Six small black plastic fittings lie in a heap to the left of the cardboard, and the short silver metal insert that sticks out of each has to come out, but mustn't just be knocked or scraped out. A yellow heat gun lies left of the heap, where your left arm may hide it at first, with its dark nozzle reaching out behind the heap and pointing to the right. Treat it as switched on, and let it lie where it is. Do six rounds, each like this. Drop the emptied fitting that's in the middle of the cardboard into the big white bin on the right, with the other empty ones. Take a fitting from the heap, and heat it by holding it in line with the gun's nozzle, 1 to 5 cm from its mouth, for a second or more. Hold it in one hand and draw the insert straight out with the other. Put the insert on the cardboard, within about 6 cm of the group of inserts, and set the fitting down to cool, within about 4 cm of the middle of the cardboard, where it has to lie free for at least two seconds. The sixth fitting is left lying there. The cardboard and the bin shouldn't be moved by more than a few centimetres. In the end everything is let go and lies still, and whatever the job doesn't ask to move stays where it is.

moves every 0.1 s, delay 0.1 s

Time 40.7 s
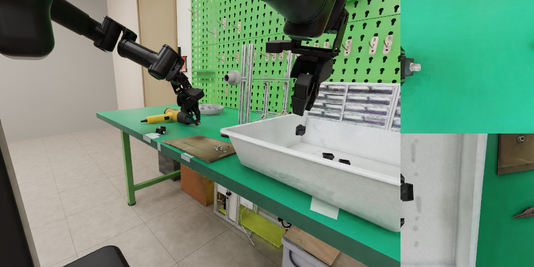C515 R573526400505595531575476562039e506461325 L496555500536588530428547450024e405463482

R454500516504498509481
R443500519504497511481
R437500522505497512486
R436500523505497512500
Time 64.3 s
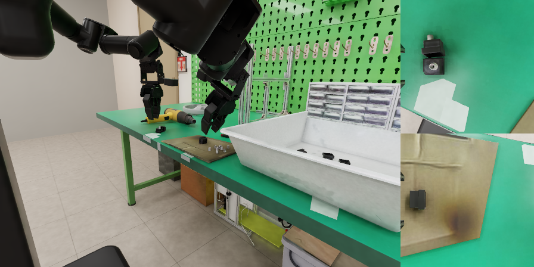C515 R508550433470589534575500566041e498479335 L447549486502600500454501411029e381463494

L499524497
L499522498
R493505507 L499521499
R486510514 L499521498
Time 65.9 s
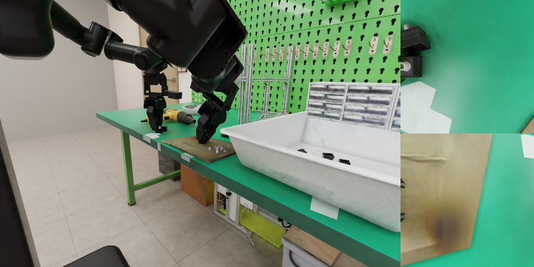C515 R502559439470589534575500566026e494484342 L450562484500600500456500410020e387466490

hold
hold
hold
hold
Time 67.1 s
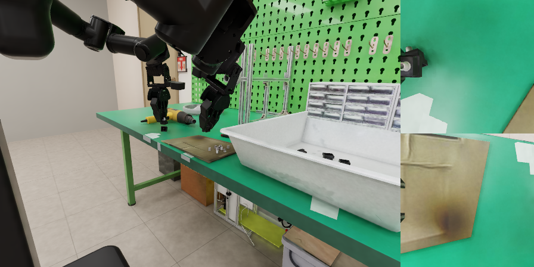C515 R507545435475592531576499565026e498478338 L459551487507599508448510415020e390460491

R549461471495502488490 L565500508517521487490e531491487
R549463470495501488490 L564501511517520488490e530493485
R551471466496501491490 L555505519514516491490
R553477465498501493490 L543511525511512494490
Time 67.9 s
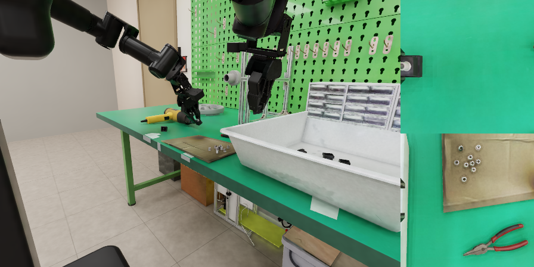C515 R547526409496597523575488565026e505462323 L497555501537588530428548450020e407460482

R554500458 L500501498
R552500459
R542499468
R531499478
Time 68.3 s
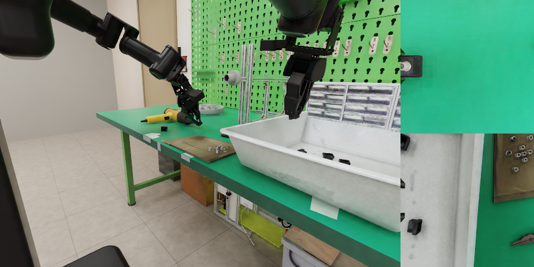C515 R567526393496597523576488564026e506459322 L497556502537588530428548450020e407460482

R515499492
R505498498
R500498502
hold
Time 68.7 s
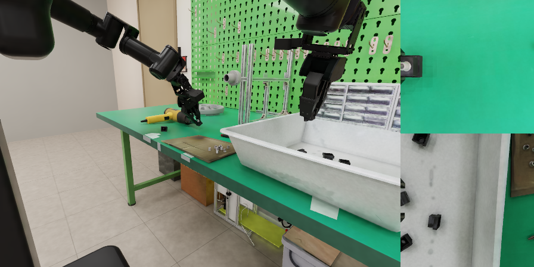C515 R573526389497597523576488563026e507458324 L497556501537588530428547450020e407460482

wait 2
R500499500500500500517
R500499500500500500517
R489498507502500502515
R477498513503500504505
R461500522505499506482
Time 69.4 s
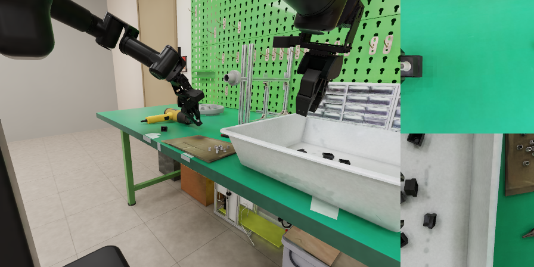C515 R570525392495597525577488563041e506459323 L497556501537588530428547450020e407460482

R450501527506498507481
R445500530507498507486
R444500530507498507500
R444501531507498507500
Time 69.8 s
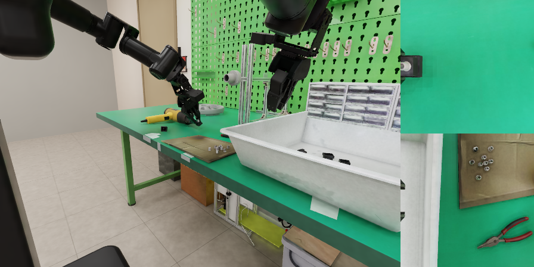C515 R551524403486593534577489563023e504461318 L497556501537588530428547450020e407460482

R444503532507498508500
R445505534508498508500 L504497488496501499490
R445507536509497507500 L507494475492502498490
R446511537510497507500 L507490457482504494490
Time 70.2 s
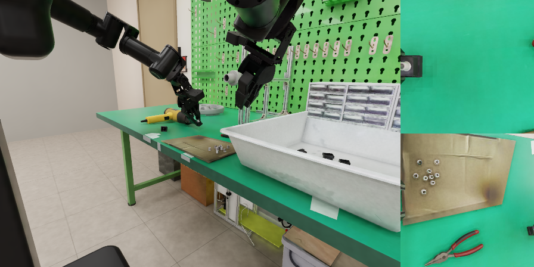C515 R530524417476587544577489563023e502466317 L497556498537589527427546449020e406460483

R447514538510497507500 L505487445475506491490
R449517539510497507500 L496487442469507489490
R449518541511497507500 L490489438466508489490
R451519540511498507500 L485491444466507489490
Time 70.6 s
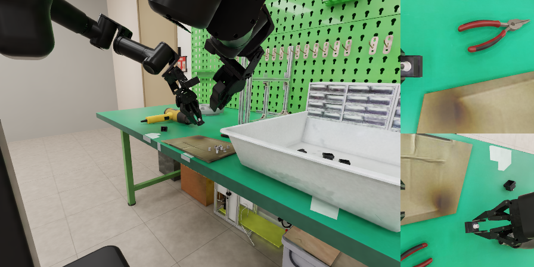C515 R511529433468577555576486564023e499475321 L498551474550586489427535441020e397461488

R453519538510498508500 L485492443466507489490e464531501
R463515528508498506500 L487496458474505492490e475529496
R472512520505498504500 L491499470481503494490
R485509509502499502500 L496499486491501497490
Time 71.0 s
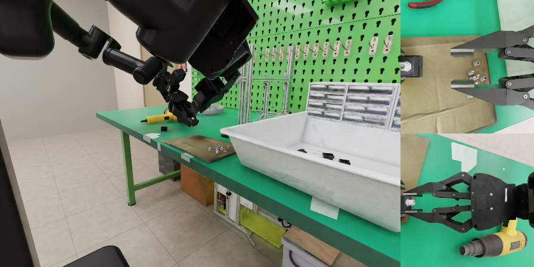C515 R495534446460566564575483564023e494483327 L494548453557566451424519437020e385470489

R493505503 L499501498
R499503499 L501499503
R499503499 L501498503
R498502499 L501498503
R498502499 L501498503
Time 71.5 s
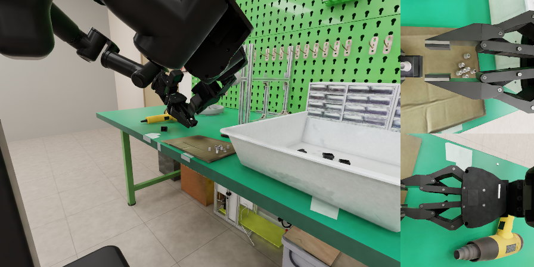C515 R493535448459565565575483564023e493485328 L493548451558563448424517437020e383472488

L501499501
hold
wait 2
R498505504500500500494
R495510509501499501494
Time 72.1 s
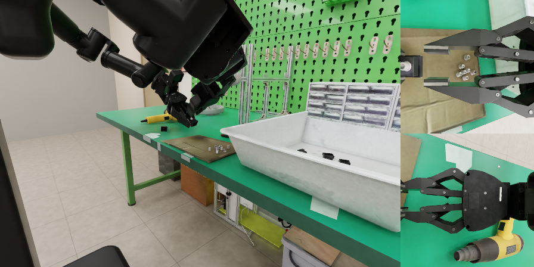C515 R493536448459565565575483564022e492485329 L493548451558563448425517437020e383472488

R493510510501499501495
R494509508
R496507507
R496506506
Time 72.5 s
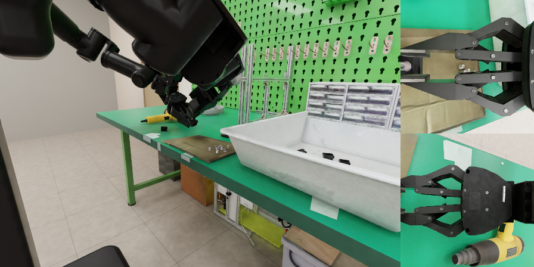C515 R490539451458564565574483565017e491487332 L493548451558563448425517437020e383472489

R497503504
R499501502
R500501501500500500484
R500501501500500500484
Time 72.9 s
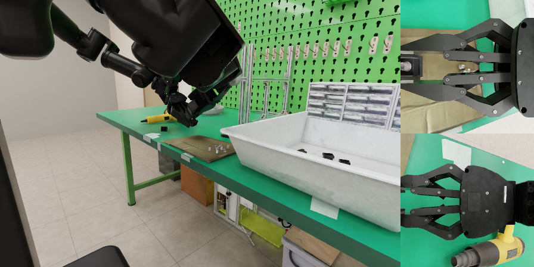C515 R490541452458564565574483565013e491488333 L493548451558563448425517437020e383472489

R500500501500500500491
R500500501500500500494
R498498502500500500494
R497497503500500500494
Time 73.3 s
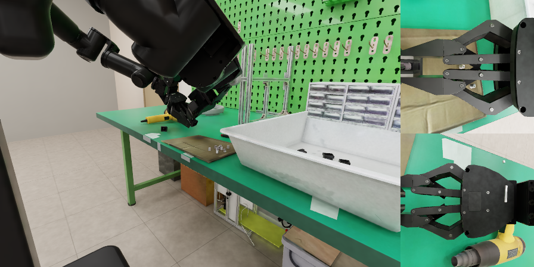C515 R490541452458564565575483564007e491488333 L493548452558563448425517437020e383472489

R495495504
R495495505
R496496504
R499497502
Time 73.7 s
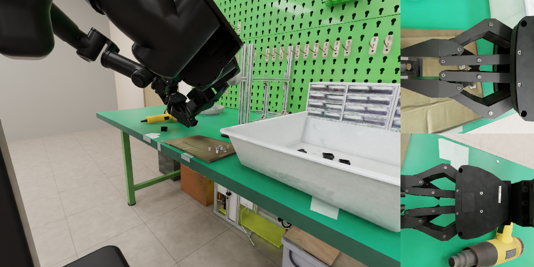C515 R488540453458564565575483564007e491488334 L493548452558563448425518437020e383472489

R499497501
R499497501
R499497502
R499497502
R499497501
R499498501
R499498501
R499498501
R499498501
R499498501
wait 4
R506493492496500498494
R513487482492501496494
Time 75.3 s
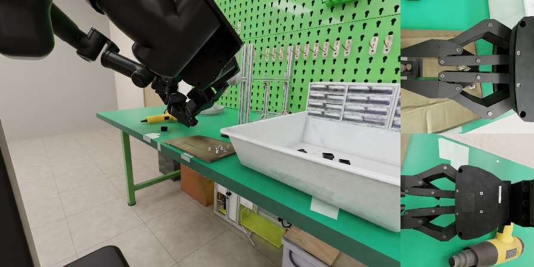C515 R488539453459565564575484565008e491487334 L493547451558562448425518437020e383472489

R529503470482503491494
R543525460473505486494
R545533459470505484494 L505505493
R545533460469505485494 L511509485
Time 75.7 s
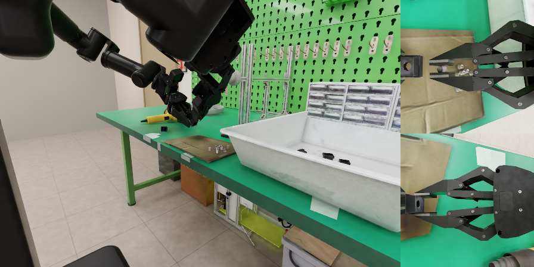C515 R498542442470584545575491566008e496481334 L494548451558562448425518437020e384473488

R537530469476504488494 L514513478
R528525478483503491494 L514516478501500501490
R518525484490503495494 L510516484
R511524490494502497494 L506515489
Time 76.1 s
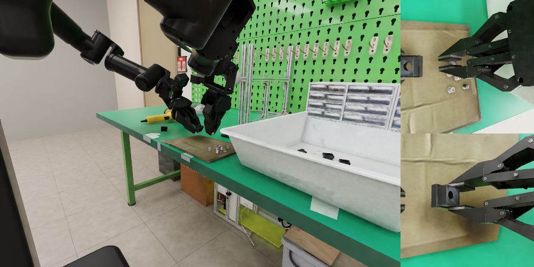C515 R509552432485597519576499565008e499477342 L499552443558563448425518437020e390476484

R508524492497502498494 L503515496
R505525492498502499494 L502515496
R504518492498502500494 L501509498
R504510492498502500494 L500504499
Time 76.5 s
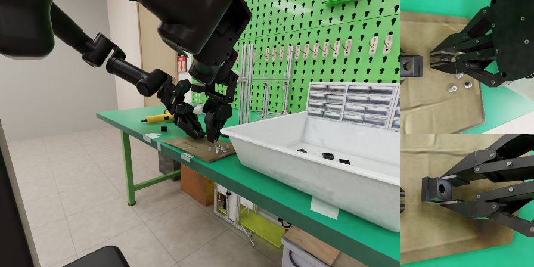C515 R511559431486597518576499565008e498478344 L500558441558563449425518437020e393478480

R505506493498502499514 L500501500500500500515
R505506493498502499510 L501501500500500500515
R505506493498502499507 L501500500500500500513
R505505493
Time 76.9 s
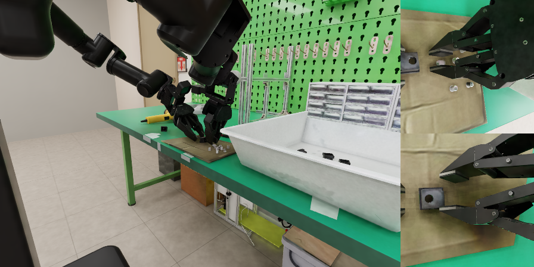C515 R511560431486598517576499565016e497479344 L501558441558563449425517437031e393479480

R504504495
R503503496
R502502497
hold
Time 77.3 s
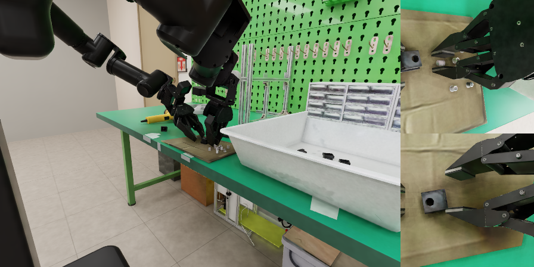C515 R511561430487598516577500564016e497479344 L501558441558563449425517437033e393479480

hold
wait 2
R500496500 L493491507500500500507
R500493500 L486483514500499501507
R500483501 L476480528502488510505
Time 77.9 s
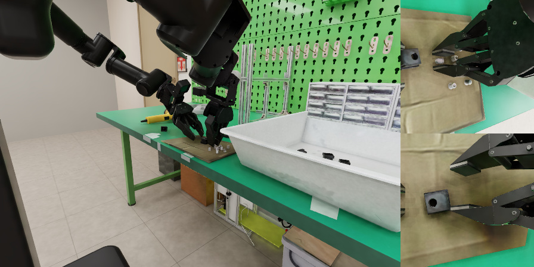C515 R512561429487598516577500563016e497479344 L499556442557563448424517437037e391477482

R500474502 L469479535503477518500
R500471509507494506500 L465476537503469524500
R499473514513488511500 L463478540504464527500
R503483511513489512526 L466480537504463526500
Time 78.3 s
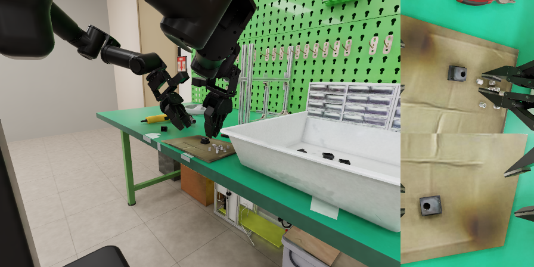C515 R510552431480596520573501569016e499477342 L484551456550582471451499413040e384470490

R501493509512490512526 L471484534503462524500
R501499505507494507518 L478491527502464519500e509521486
R502500502502499502505 L480498522501466516500e506522486
R498498503 L482503516500467513500
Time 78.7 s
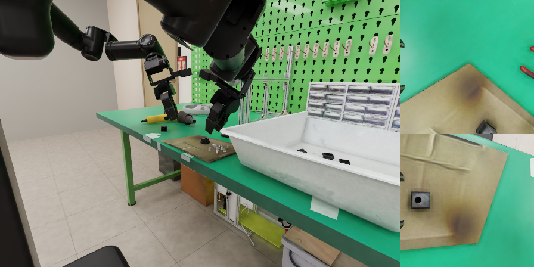C515 R511549434466589529564500577041e499476340 L473545469531595497501496400040e386471488

R498498502 L483505515500469512500
R499498502 L481507517498463511500
R499498502 L479508520497455511500
R499499502 L474511521494453510500
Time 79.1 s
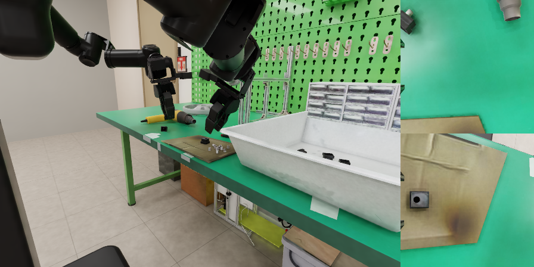C515 R511549434465589529564500576041e499476340 L466546476513599507552499414040e383477485

R499499501 L475510518492454507500
L480508515494465505500e478500505
L485506509495475503500e485493508
L492503507499488502500
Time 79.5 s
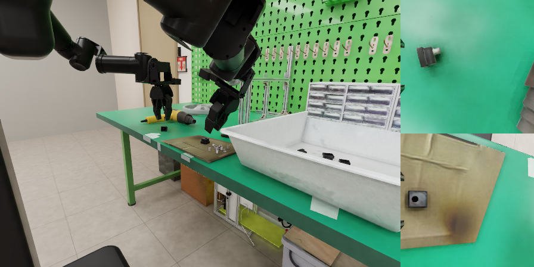C515 R510549435465589529564500577041e499476340 L458549482501600501590499457040e375481485

L497501503
hold
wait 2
L501507504500493500500
L503514508499486500500
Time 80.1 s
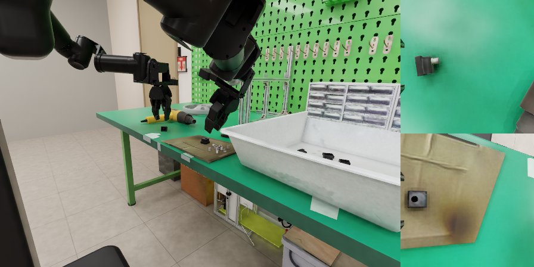C515 R510549435465589529564500577041e499476340 L457550484500600500594500465040e373480486

R493506505 L502518506499488500500
R485512510 L502518504500493500500e505497501
R484517511 L501517502500497501500e505494503
R488520508 L498515503
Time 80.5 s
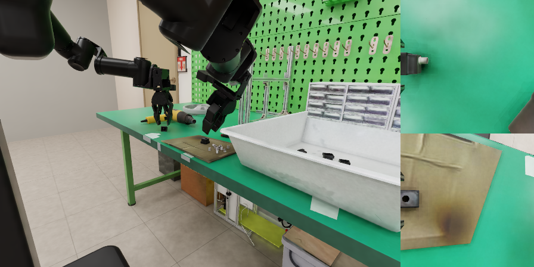C515 R507551437465589530565500576041e498478342 L458557485501600499598499478040e374481485

R492520506 L499514502
R491520506 L500515500
R494512503 L499511499
R497506500 L499505499e500497502
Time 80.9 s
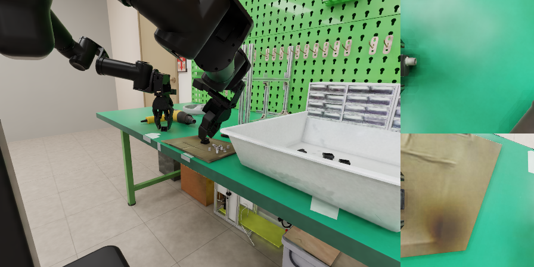C515 R504558439465589529564500576041e496480345 L458562486500600500598500478040e376481485

R500501500500499500460 L499501499500500500460e500495504
R500501500500499500460 L499499502500500500460
R500501500500500499470 L500499501500500500472
R500501500500500499482 L500500501500500500475
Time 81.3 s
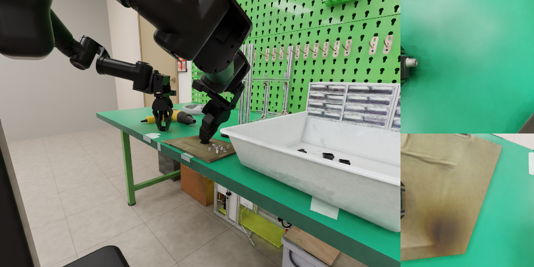C515 R504559439465589529564500577020e496481345 L458563486500600500598500478026e376480485

R500500500500500500482 L500500501500500500475
R500501499500500500482 L500500500500500499475
hold
hold
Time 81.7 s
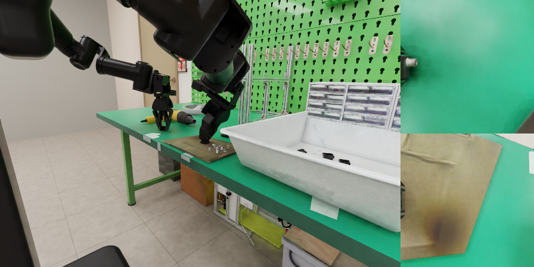C515 R504559440465589529564500577020e496481345 L458562486500600500598500478026e376480485

hold
hold
R500486500 L500486500
R501473500 L500473500
R513459497500502496490 L506469502506516497490
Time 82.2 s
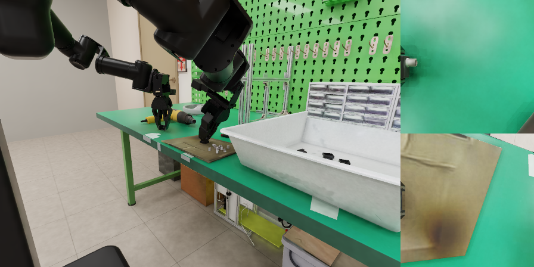C515 R503557439465589528564501577020e496480344 L457560486499600500598500478026e375479486

R525454492501504492490 L510472504511532494490
R539454485501507487490 L509482502511534494490
R547456479500509484490 L507490503509529495490e505481510
R552458476500509483490 L507495502511534497490e508482508
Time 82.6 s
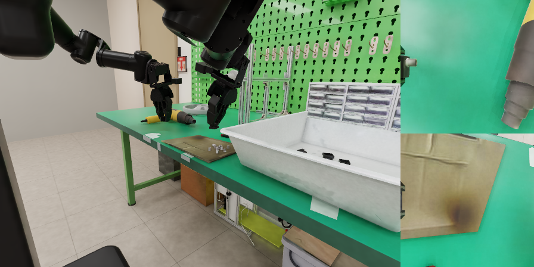C515 R514541433479593530569493572020e501474336 L461551486509599511582499443026e375473490

R553460475501509484490 L509495504515541497490
R555468472501508488490 L511495502515545498490
R556475469500506490490 L511495501516546500490
R558485465500504494490 L510495501514538502490
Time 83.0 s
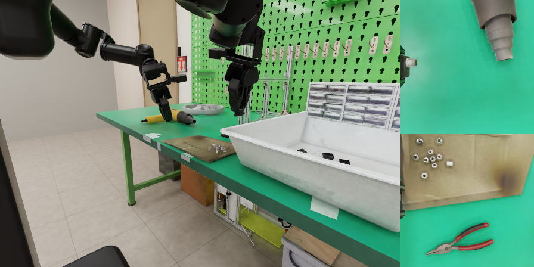C515 R534528423500595531574479564020e504466327 L464550488522595521536512407026e380467492

R558492463500502497490 L509496499511529503490
R560496461 L517498501514534504490
R559497462 L525499502517543506490
R558497462 L543500503517544508490
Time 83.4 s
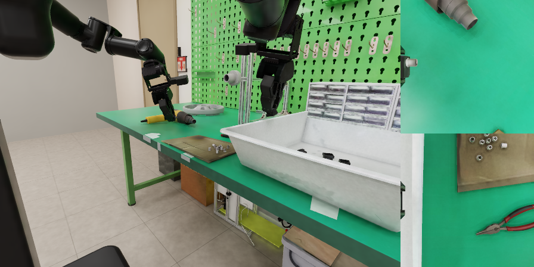C515 R557527408504595530574477563020e505462321 L469550489530592526485532406026e388461492

R556497463 L557501507518542510490e555475479
R544497472 L555505517516534508490e548482476
R533496482 L544511525513525506490
R517496493 L527514532510516504490
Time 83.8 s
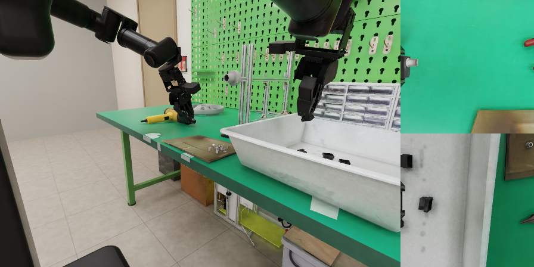C515 R576527395505595530575477562020e506460323 L490552492535590527436544437026e406454485

R507496500 L518513529508510502490
R501497503 L508508518504504501490
R501497503 L501505505
R501497502
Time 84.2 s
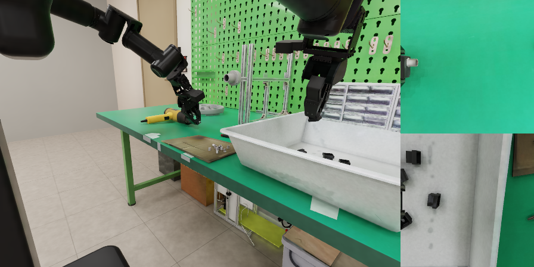C515 R578527393505595530575477562020e507459326 L497556502536588530428547449026e411454481

R501497502
R500497502
R500498502
hold
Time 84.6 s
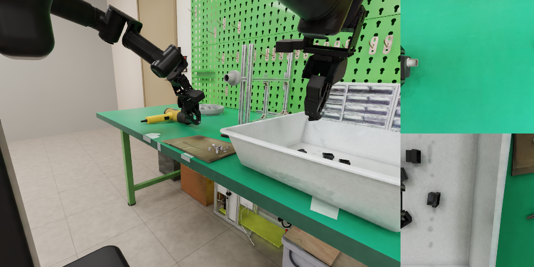C515 R578526394505595530575476562020e507459326 L497556501536588530428547449026e411454481

hold
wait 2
R500500499500500500523
R500499499500500500523
R487498506502500503520
